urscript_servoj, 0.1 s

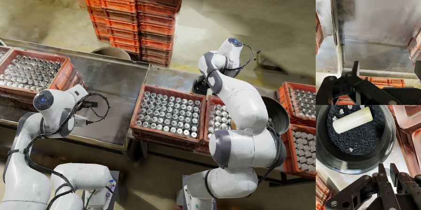R joints 6 -1 -9 -112 9 115 -63, 571 -303 335, 8 13 -99, -83 56 1, 14. L joints 1 -62 8 -161 4 126 4, 347 352 388, 46 -1 -89, 1 100 -1, 88. Camera -84 -37 1192, 49 1 -87, 6 -100 1
servoj([0.1076, -0.0104, -0.1584, -1.9597, 0.1520, 2.0115, -1.1038]) # right
rq_move(216) # right
servoj([0.0236, -1.0889, 0.1366, -2.8044, 0.0781, 2.1908, 0.0751]) # left
rq_move(0) # left

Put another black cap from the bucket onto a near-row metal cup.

servoj([0.1398, -0.1237, -0.0993, -2.0754, 0.0436, 1.9903, -0.7956]) # right
rq_move(255) # right
